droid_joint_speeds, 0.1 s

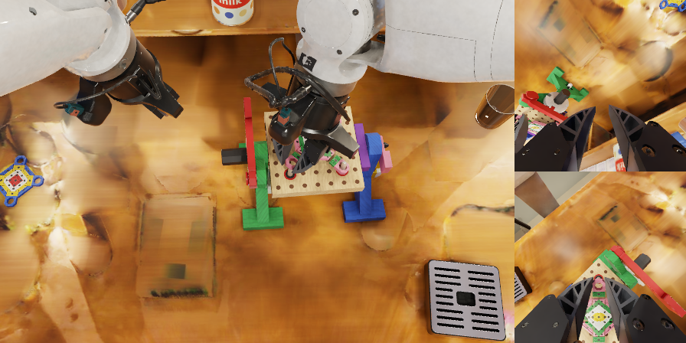R joints 30 -72 -43 -86 51 -6 65, 390 -24 181, -23 20 -95, 67 74 -1, 19. L joints -56 -66 71 -100 57 -38 17, 465 164 220, 21 -17 -96, 67 74 1, 31. Camera 94 39 784, 42 -1 -91, -4 -100 0

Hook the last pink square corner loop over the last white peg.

[0.08, -0.05, -0.03, -0.17, -0.08, 0.20, -0.16, 1.00, 0.00, 0.00, 0.00, 0.00, 0.00, 0.00, 0.00, 0.65]
